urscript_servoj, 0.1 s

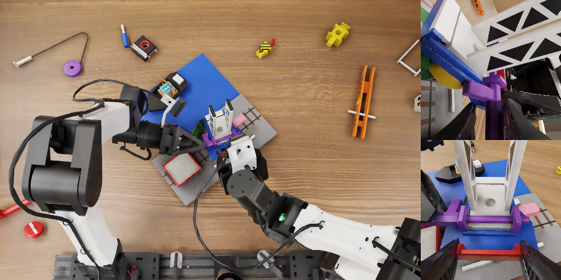R joints 56 79 21 23 30 19, 255 -18 107, 81 32 -49, 37 -93 0, 54. L joints -6 114 57 -42 77 32, 275 55 104, -13 -97 -22, -41 -15 90, 23. Camera 29 21 890, 31 1 -95, -1 -100 -1
servoj([0.9822, 1.3724, 0.3722, 0.3953, 0.5187, 0.3273]) # right
rq_move(102) # right
servoj([-0.1065, 1.9961, 0.9947, -0.7334, 1.3401, 0.5617]) # left
rq_move(189) # left

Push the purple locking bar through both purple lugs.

servoj([0.9701, 1.3630, 0.3694, 0.3875, 0.5092, 0.3281]) # right
rq_move(117) # right
servoj([-0.0990, 1.9891, 0.9749, -0.7516, 1.3439, 0.5672]) # left
rq_move(174) # left
